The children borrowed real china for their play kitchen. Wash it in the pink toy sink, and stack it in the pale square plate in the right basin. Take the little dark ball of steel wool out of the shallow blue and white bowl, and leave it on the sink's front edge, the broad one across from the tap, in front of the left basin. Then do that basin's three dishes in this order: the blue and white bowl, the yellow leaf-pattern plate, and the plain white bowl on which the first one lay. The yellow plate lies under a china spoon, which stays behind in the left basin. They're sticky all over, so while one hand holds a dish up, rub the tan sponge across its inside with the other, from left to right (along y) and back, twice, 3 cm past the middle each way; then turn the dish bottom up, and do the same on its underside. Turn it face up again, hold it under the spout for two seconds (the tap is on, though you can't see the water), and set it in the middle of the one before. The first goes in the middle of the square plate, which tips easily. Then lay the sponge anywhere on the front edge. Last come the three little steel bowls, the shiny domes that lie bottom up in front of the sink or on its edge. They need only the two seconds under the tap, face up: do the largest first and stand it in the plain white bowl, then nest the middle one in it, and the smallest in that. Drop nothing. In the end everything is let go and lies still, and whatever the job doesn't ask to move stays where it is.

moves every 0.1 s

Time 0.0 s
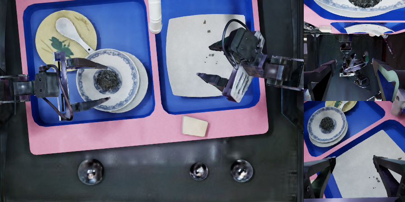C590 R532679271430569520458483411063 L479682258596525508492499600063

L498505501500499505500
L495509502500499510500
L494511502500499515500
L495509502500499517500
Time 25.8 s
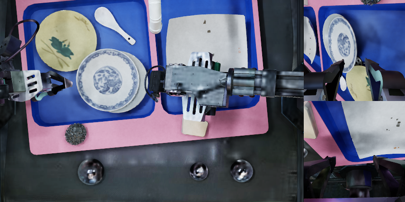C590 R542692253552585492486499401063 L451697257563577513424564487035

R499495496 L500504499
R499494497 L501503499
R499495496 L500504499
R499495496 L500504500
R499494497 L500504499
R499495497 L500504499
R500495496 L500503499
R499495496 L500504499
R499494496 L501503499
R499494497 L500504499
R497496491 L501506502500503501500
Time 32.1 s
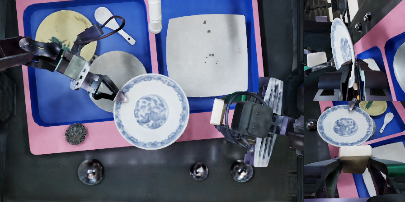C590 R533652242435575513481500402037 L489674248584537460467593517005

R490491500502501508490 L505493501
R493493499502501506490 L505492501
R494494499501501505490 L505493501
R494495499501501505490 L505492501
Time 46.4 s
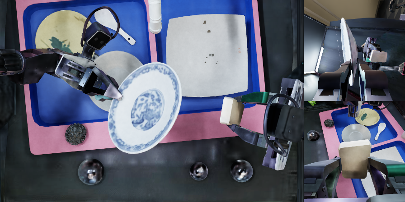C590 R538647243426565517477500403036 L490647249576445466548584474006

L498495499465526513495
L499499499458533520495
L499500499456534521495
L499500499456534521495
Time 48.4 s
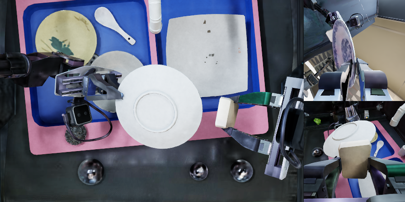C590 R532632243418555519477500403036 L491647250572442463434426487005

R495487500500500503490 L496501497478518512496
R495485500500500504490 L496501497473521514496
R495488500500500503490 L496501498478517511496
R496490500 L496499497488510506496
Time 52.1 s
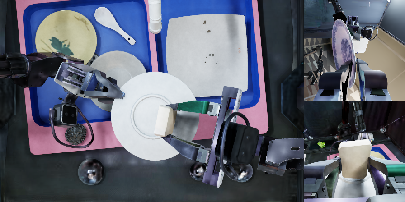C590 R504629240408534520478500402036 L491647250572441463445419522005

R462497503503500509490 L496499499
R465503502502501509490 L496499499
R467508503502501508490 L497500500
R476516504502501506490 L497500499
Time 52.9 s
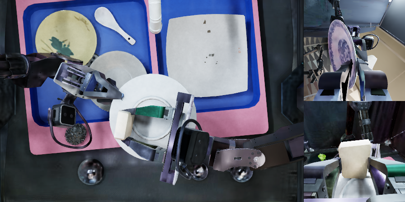C590 R488636238404520520480500402036 L491648250572442462446419523005

R501515508500502498490 L498497501
R509512509499502497490 L498496501
R517511508499502497490 L498496501
R530510507499502497490 L498495501
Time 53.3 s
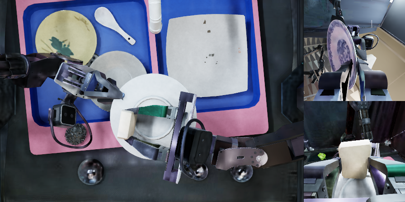C590 R491637238404520520480501402036 L491649250573442463447418523005

R540509508499503497490 L497494500
R537511506499502497490 L497495499
R538510504498502498490 L497495499
R541509503499502498490 L497495499
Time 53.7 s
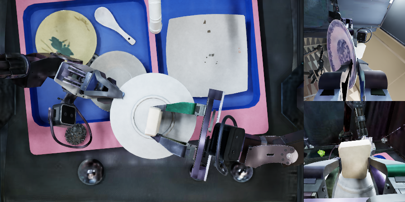C590 R503637239404521520479500402036 L491649250573442463447418523005

R534510503 L497495499
R527511503 L497495499
R524512504499502497490 L497495499
R510512504499502497490 L497496499
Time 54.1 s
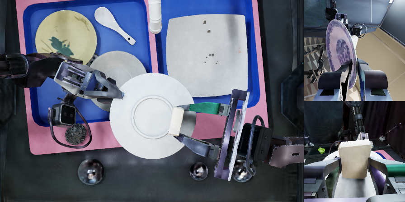C590 R511637239404521521479500402036 L491648250573442463447419524005

R495509503 L497496499
R477510504 L498496499
R464508505 L499496500
R467508507 L500496502
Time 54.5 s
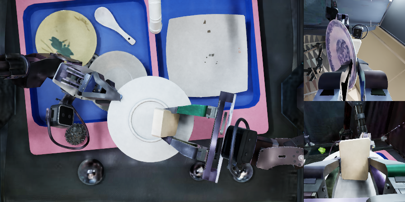C590 R505638238405522520479501402036 L490648249572442462447419525005

R466508507 L501497503
R464508506 L501497503
R469506507 L501496502
R475507508 L501496502
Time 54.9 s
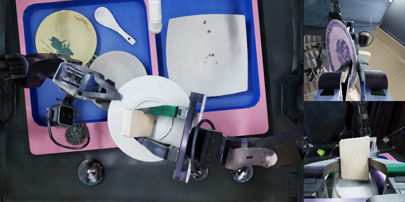C590 R493639238405522520480501402036 L490648249572442462447419525005

R478507507 L500496502
R494506507 L501496502
R508505507 L501496502
R526505507 L501496503
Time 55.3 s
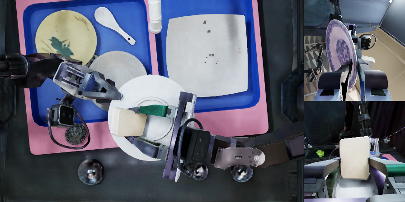C590 R491640239405522521479501402036 L490648250572442462447419525005

R539504506 L500496501
R536504504 L500496501
R537504502 L500496501
R541506502 L500496501
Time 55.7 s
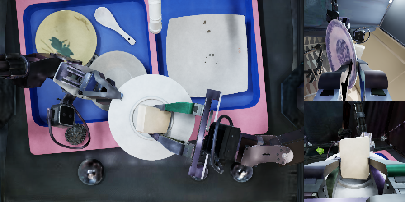C590 R503640239405522521478500402036 L490648250572442463447419525005

R535506502 L499496500
R528508503 L499496500
R524508503 L500497500
R509505503 L500498501
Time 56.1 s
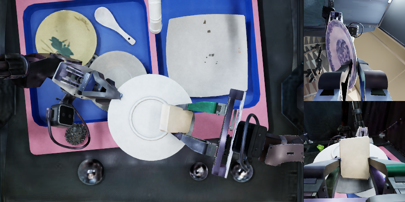C590 R511641240405523521478500402036 L490648250572441463446419525005

R495501502
R477500503
R465499505
R469500508 L501499502
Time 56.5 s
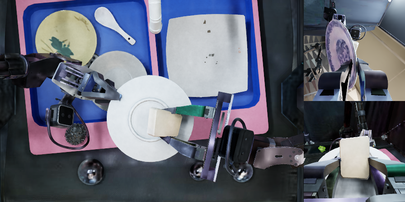C590 R505640238405523520480501402036 L490648249571441462447419525006

R467502508 L502499502
R463502508 L502499502
R468502507
R474501507 L501498501
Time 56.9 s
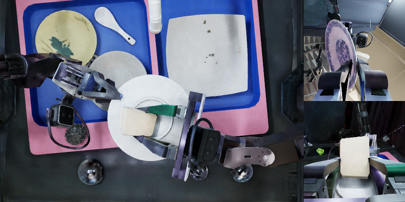C590 R494641238405523521479501402035 L490648250572441462447419525006

R478502507 L500498501
R486502506
R494502507 L500498500
R502488507
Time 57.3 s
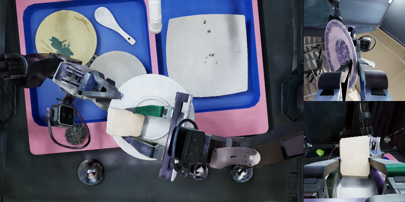C590 R488641238405523520479502402035 L490648250572441463447419524006

R506474507 L499497500
R520470507497502497490 L500498499
R533467507496502496490
R536472506494502495490
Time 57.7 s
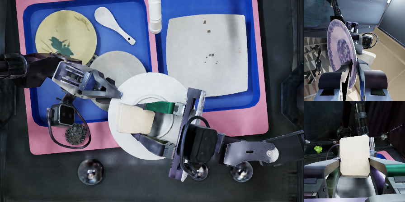C590 R495635240407530522478504402035 L490647250572441463446420524005

R539480502493501493490
R542487501493501492490 L500501498
R545490502494501491490
R534494501495501493490 L500502499
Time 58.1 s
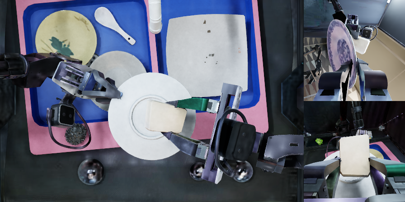C590 R508630241411540521478501403035 L490647250572441463446420524005

R534499501495500491490
R539501501496500489490 L500502499
R544499501495501489490
R533499499496500492490
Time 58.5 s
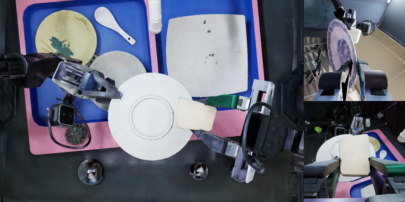C590 R518630242416550520477501403035 L490647250571441463446420524005

R530499500497500492490 L500502499
R529498500497500493490
R528496499497500494490
R523495499497500495490
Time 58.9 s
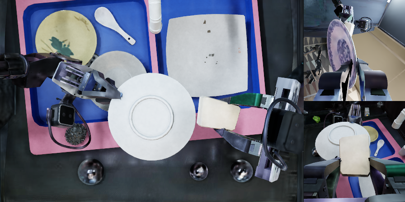C590 R529631242422559519477501403035 L490647250571441463446420524005

R519496500498500496490
R515496500498500497490
R512497500498500497490
R510496499498500498490
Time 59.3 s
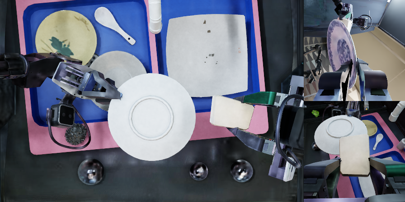C590 R534630243425563518477500403035 L490647250571441463446420524005

R510496500499500498490
R510497499499499498490
R510496499499499498490
R506497499
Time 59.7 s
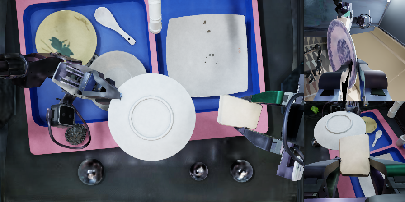C590 R537630243427566518477500403035 L490647250571441463446420524005

R503497499
R501498499
R501497499
R501497499
R501497499
R501497499
R501497499
R500498499
R500497500
R501497500
R500497500
R500497500
R500498500
R500498500
R500498500
R503504499499499499490
R506511498499497496490
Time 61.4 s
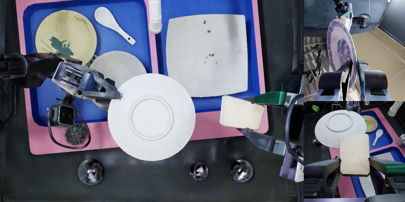C590 R538630242427566516478500402035 L490647250571441463446419524005

R512525498499495492490
R516536497499495490490
R517539498499495489490
R517540498500494488490
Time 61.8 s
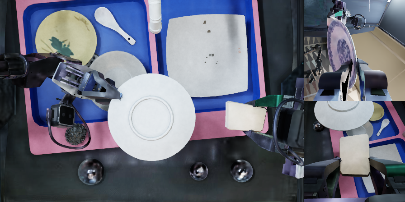C590 R543641240434574511487502401035 L490647250571441463446419524005

R518541498500494488490
R518542498499494487490
R513531499499496491490
R513531499499497491490
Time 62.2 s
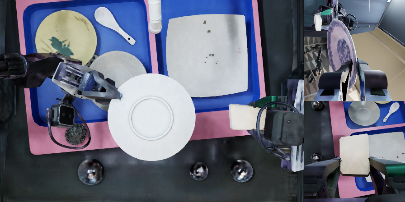C590 R549652240443582506494504400035 L490647250571441463446419524005

R516536498500496489490
R518541497499494487490
R514531498499496490490
R514531499499497491490
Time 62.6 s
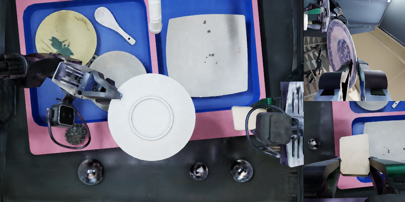C590 R554663238453588503501504400035 L490647250571441463446419524005

R516536497500495489490
R519542497499494487490
R514531499499496490490
R514532499499497490490
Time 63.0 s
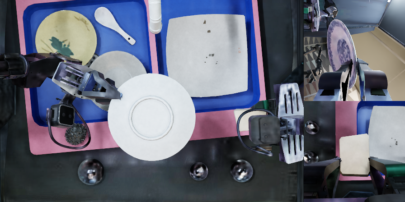C590 R559674237463593500509504401035 L490647250571441463446419524005

R517537497500495489490
R519542496500494488490
R515531498499496490490
R515531497499496490490
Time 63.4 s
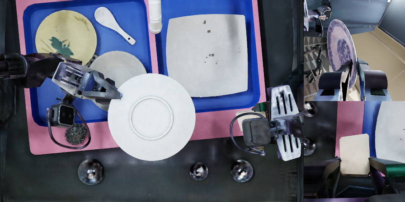C590 R564685236474596498517503402035 L490647250571441463446419524005

R518536497499496488490
R520541497500495486490
R519539498500495483490
R519537498501496480490
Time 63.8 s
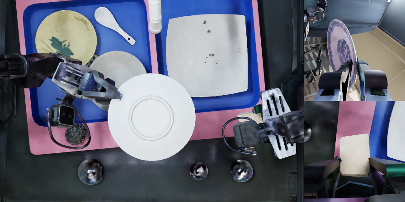C590 R569697235490599498525501403035 L490647250571441463446419524005

R514527499503499478490
R511519500504501477490
R505510500504501477490
R503507500504501478490
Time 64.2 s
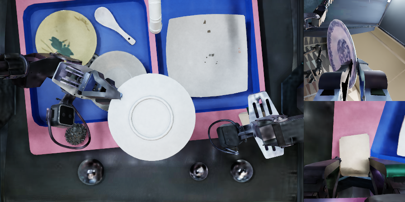C590 R572703235517599505526500404034 L490647250571441463446419524005

R504508500504501477490
R505510501505501476490
R504511501505502476490
R504511501505502476490
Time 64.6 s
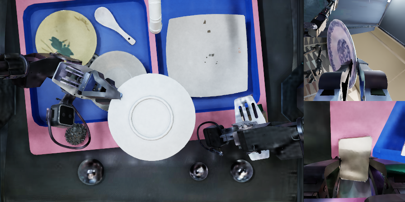C590 R573705235540591511526500403034 L490647250571441463446419524005

R502510501504501478490
R500508500504501480490
R499504500502501489490
R500504500500501495490
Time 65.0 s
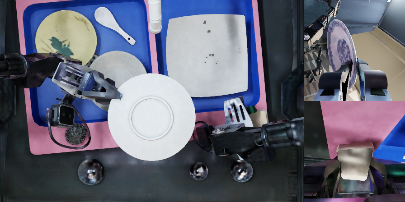C590 R574707235561578517526500403034 L490647250571441463446419524005

R499497500498502503490
R499491500497501507490
R498478500495501514490
R500465501495502518490
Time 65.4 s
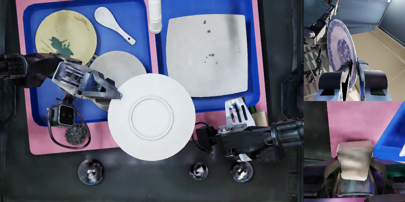C590 R572703235552585514526500403034 L490647250571441463446419524005

R499460501495504521490
R498462502495505521490
R495464503496506520490
R493465504497507520490
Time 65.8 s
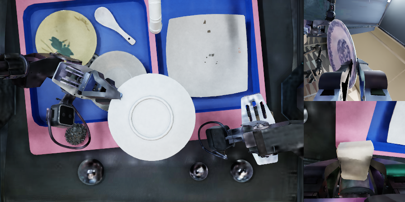C590 R569691235531595508523500403034 L490647250571441463446419524005

R492465504497508520490
R490463503496508521490
R487462502496507522490
R486462502496507522490
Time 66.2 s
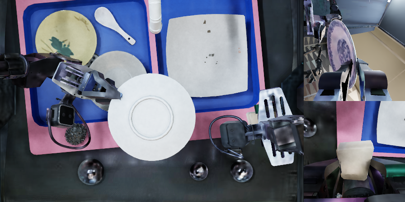C590 R566679236508600503516502401034 L490647250571441463446419524005

R485462503496507522490
R485462503497508522490
R482462504498508522490
R480463504498507522490
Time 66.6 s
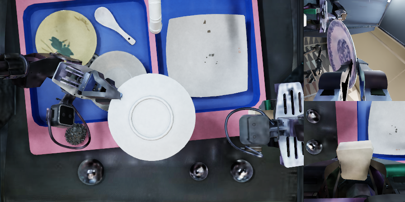C590 R559665238479598500506502400034 L490647250571441463446419524005

R478463503499507522490
R477463502499507522490
R475463502500506522490
R473464503501506522490
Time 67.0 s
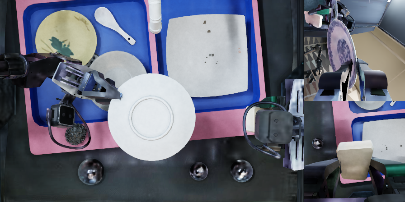C590 R551653239455589503497502400034 L490647250571441463446419524005

R472464504501507522490
R471463505502507522490
R470464505502507522490
R470464505502507522490
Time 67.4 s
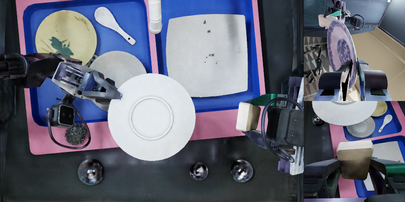C590 R541641241434574510487502401034 L490647250571441463446419524005

R470464505502507521490
R470463505503507521490
R476470503502506517490
R482477502502504513490
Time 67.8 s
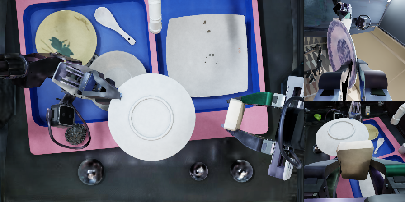C590 R532630243420557518478500402034 L490647250571441463446419524005

R490486501501502508490
R495492500500501504490
R498496499
R498497499
